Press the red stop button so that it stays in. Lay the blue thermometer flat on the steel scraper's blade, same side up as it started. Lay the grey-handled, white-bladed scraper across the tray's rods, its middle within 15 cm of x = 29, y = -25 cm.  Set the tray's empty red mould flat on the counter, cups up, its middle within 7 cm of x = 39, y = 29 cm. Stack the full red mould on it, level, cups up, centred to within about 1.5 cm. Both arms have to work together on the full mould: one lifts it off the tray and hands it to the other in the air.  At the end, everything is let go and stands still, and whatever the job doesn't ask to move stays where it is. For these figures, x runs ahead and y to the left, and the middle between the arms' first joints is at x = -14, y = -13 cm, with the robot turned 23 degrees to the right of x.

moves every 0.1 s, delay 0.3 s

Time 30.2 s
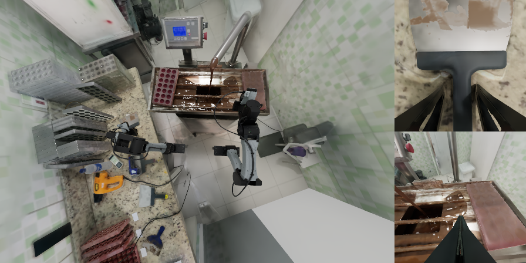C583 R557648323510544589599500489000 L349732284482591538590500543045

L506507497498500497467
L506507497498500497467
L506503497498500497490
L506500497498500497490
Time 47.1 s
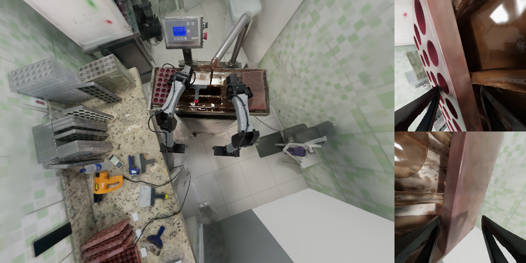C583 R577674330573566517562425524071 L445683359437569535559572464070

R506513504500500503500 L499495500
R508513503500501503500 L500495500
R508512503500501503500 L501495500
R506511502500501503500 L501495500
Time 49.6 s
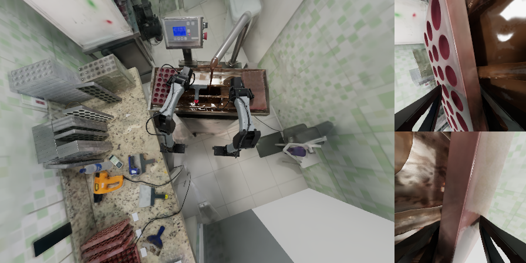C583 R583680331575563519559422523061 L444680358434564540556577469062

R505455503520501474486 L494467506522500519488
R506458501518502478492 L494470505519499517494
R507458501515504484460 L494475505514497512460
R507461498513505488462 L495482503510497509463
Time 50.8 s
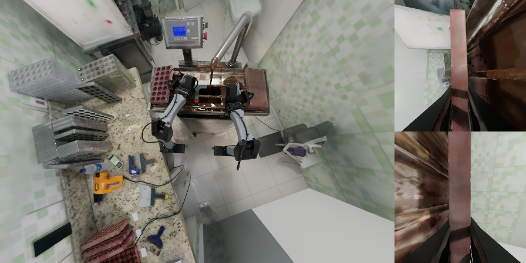C583 R583671333588528537529404505025 L444672359424531557530595489025

R495465495504503491490 L504479499504498506490
R493460496505503490490 L504478498504498507490
R492456496507503490490 L504478498504498507490
R490455498510503491490 L504478498504498506490
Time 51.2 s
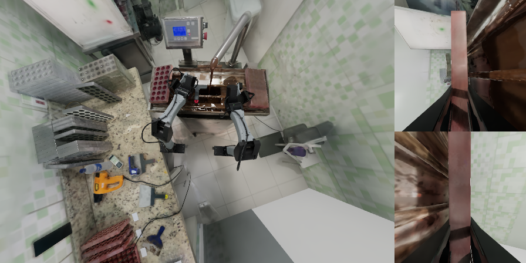C583 R583670332589528537526404508025 L444670360423528558527596490024

R490455499513503493490 L502479498504498505490
R491454500516503494490 L501480498504498505490
R493456500518504496490 L501482498504498504490
R492453500520504496490 L502480498504498504490
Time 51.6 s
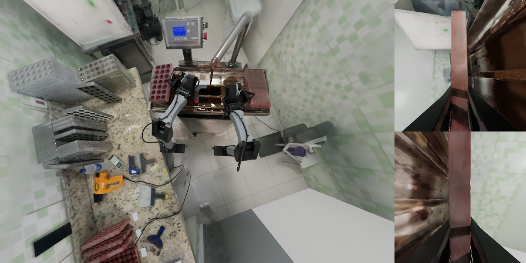C583 R583668331591523535518403518025 L445668360422524558523597491024

R491450499521504495490 L503479497504498505490
R492451499522504496490 L502481497504498504490
R493454498523505498490 L501482497504498503490
R495458496523506499490 L500485497504498501490
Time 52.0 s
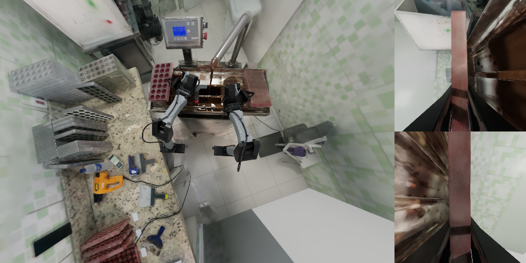C583 R582666332591521536513404523024 L446666360421521558519598491024

R496461495523506500490 L499486497503498501490
R496462496522505500490 L499487497503498501490
R495462497523505501490 L499487497503498501490
R496464497522505501490 L500489497503499501490
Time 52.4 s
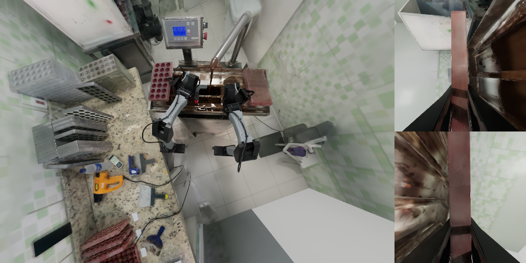C583 R581663332591518536510403523024 L446665360421519558517598492024

R499470498519504501490 L500492498
R501480498514504501490 L500496499
R501492499507502501490
R500501502 L500503501
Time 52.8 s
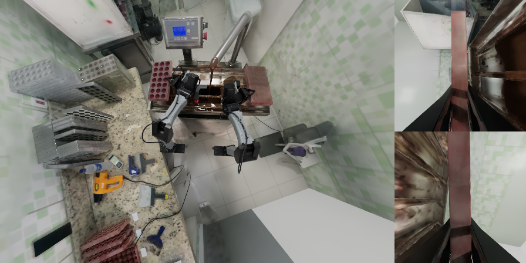C583 R579656332592513536510401510024 L446661359420516558517599495024

R499506504 L501503502
R499507505497498501490 L501503501
R499507505497498501490 L500503501
R499507505497498501490 L500504501
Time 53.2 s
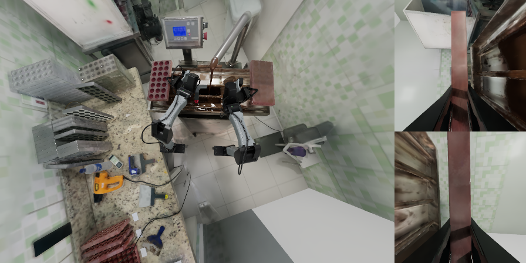C583 R580652330594510534510401501024 L446661359420516558516599496024

R499507504497498500490 L500504501
R499506504496498500490 L500504500
R499506504496498500490 L500504500
R499506504497498500490 L500504500
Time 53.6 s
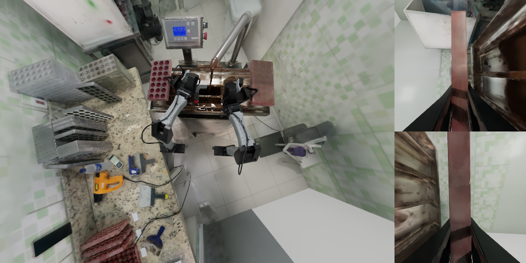C583 R580652330594510534511401500024 L446660359420515558516599496024

R499505503497499500490 L500504500
R500503501 L500504500
L500504500
L500503500
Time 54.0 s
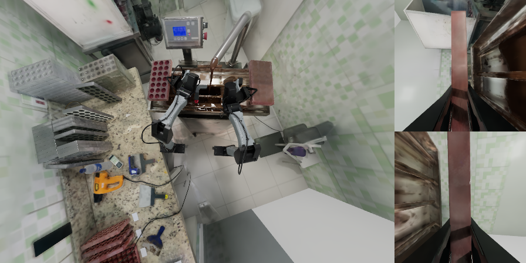C583 R580653331593511535511401502024 L446660359420515558516599497024

R501498498 L500502501
R501498499
R500498499
R500498499
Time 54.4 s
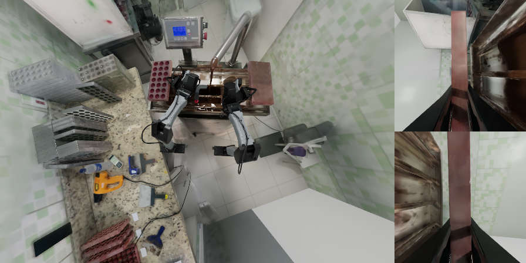C583 R579654332593512536511401504024 L446661359420516558516599496024

R500498499
R501498499
R500498499
R498498495502498500490 L493500499
R496498490502495499490 L486500498499500499490
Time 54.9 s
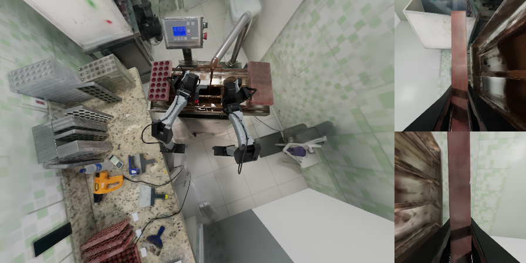C583 R579654332593512536511401504024 L446661359420516558516599496024

R491498482502490499490 L473499495500499498490
R486497475502485498490 L460493493501498498490
R483495475503483498490 L454489491503498497490
R482494477504481499490 L455488492504499497490
R482496480503480499490 L458488495504500497490
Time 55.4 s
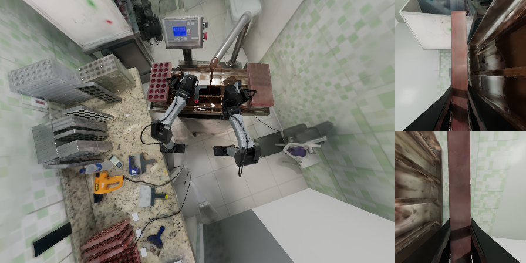C583 R579655328591511539509401505024 L442664358420517557516598492024

R481499481502479499490 L459491497504501497490
R484501489502483499490 L472492500503502498490
R482502490501482498490 L472492500504503498490
R481504489501480498490 L470492500504503497490
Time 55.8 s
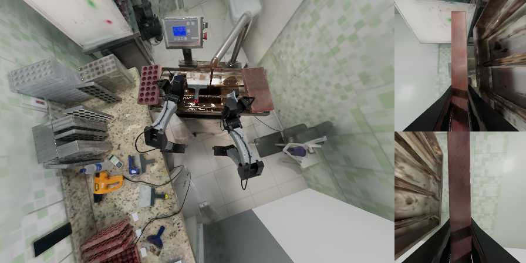C583 R575652318585508552507400504024 L426663354417518553517598493024

R477505484501477498490 L462492498504503497490
R481502489502481499490 L469490499505502497490
R480502490501481498490 L471491500506504497490
R479507490499480497490 L471493501506506497490
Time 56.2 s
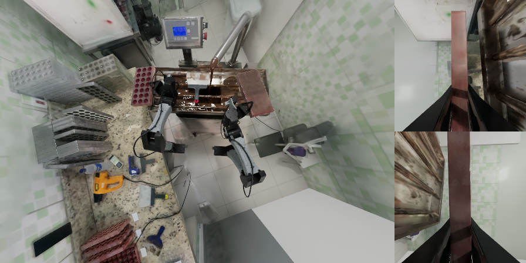C583 R571652311578506563505400504024 L415664352417520552518598491024

R475511486498477496490 L465495501506507497490
R478510492497480496490 L472492502506506498490
R477508493498480496490 L473491503507507498490
R474507493497479496490 L473491504508509498490
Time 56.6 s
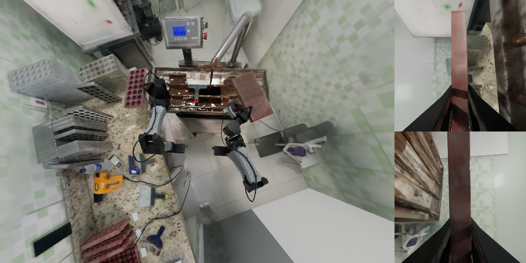C583 R568650304569503573504400500024 L403665349416522550520598490024

R469509489497476495490 L468493503509511498490
R473510494496480495490 L474490503509509499490
R473506495497481496490 L476490505509511499490
R470503495497482496490 L476489507510513499490
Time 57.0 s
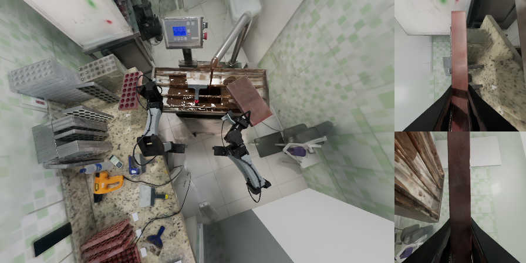C583 R564649297557501582503400500024 L391668347417525550522597488024

R465500492497479496490 L470491507511514499490
R472496493499482498490 L475488506511511500490
R473491494500484499490 L478490507512513501490
R471489495500486500490 L479493510512514502490
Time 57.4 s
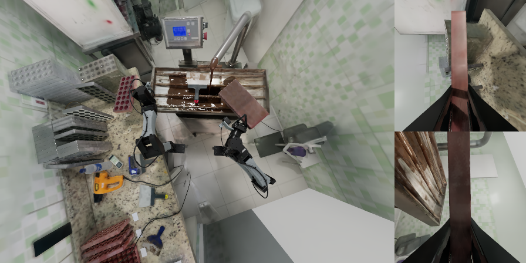C583 R556649292540502592500400502024 L378673343420529553525596485024

R465489495500483500490 L476497511512516502490
R454492501500480500490 L473503509511513502490
R450497506500481499490 L476508511511513503490
R446500510500481499490 L481511513510513503490
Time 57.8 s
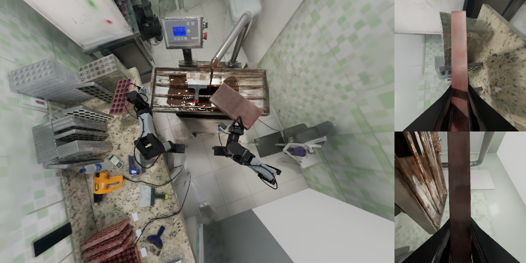C583 R548645290525501597500400502024 L369677340423531556527595486024

R442499512501478501490 L485513514510512503490
R438497513501476502490 L487511513511511504490
R436496513502474503490 L489510513512510506490
R446496510502478504490 L492500513512509506490
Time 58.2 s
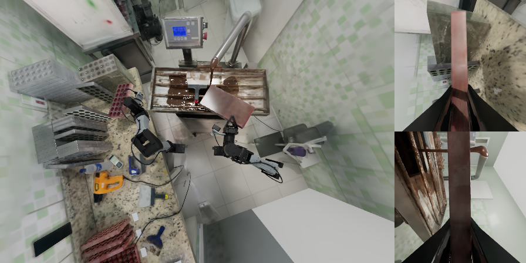C583 R539645291515502599496400503024 L361687337426534559530594484024

R448494510502478505490 L494502513512507507490
R448491511503478507490 L494504513513506507490
R443489513503477508490 L493512511513505507490
R451486509504479508490 L494506510512505506490
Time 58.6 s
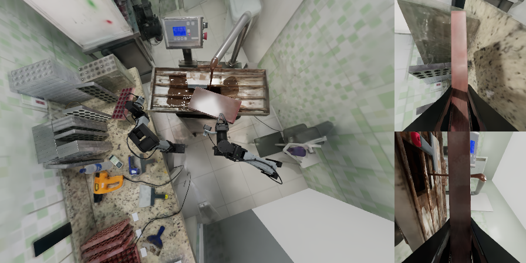C583 R525647295499505600492400505024 L358699336429536560532593482024

R450482509505478509490 L495504509512505507490
R450478511505477511490 L494499511513505508490
R447472515506477513490 L493502511513504508490
R456471510507480513490 L495497510512504507490
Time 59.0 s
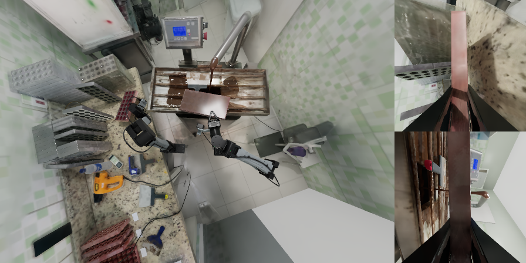C583 R513651299486510599488401508024 L357710335429537560533593481024

R454469510508479513490 L497496509511505507490
R453467512508479514490 L497496510511505506490
R448464519509478514490 L497503509510505506490
R457463512509481514490 L498501508509505505490
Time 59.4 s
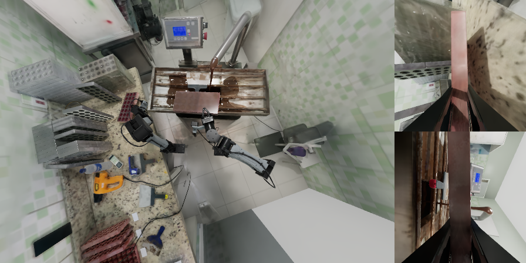C583 R502654305474514596486402510024 L355717335428535560531594484024

R457461512510480515490 L500503507507505504490
R456458514511479515490 L502505507506505502490
R452455521511478516490 L502509506505505502490
R460455515512481515490 L503508506504505501490
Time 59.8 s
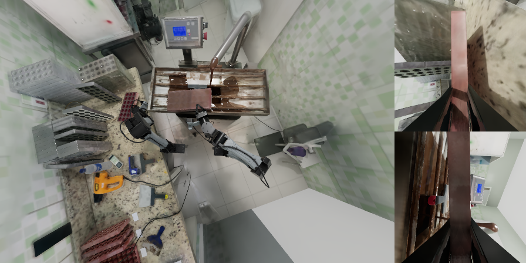C583 R492657312463518591485402513024 L354720336427529561528595488024

R459455513512480515490 L503509506503505501490
R457453515513479515490 L503510505503505500490
R453452522513478515490 L504512506502506500490
R461452515514481515490 L504511505502506499490
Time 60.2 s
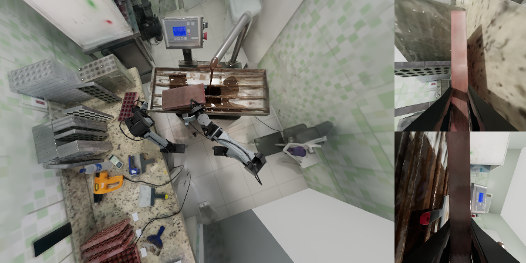C583 R484658319455520587485402515024 L354721336426526562526596490024

R461452514514481515490 L504510505501506499514
R459451514514480514490 L504509505501505499510
R453450520514478514490 L504509504501505499509
R462450514515481514490 L504508505501505498500
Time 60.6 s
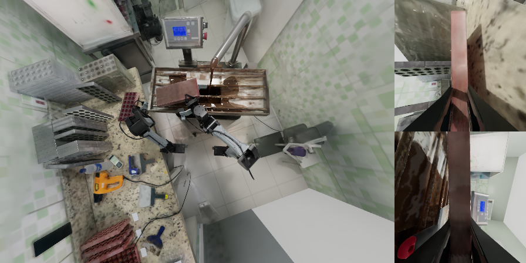C583 R475659329446521582486402516024 L354722336426525562525596492024

R463452512515480514490 L504507505501505497500
R461453513514479513490 L503506505500505496500
R455452519514478513490 L502504505500504495500
R463454512514480512490 L502504504500503495500
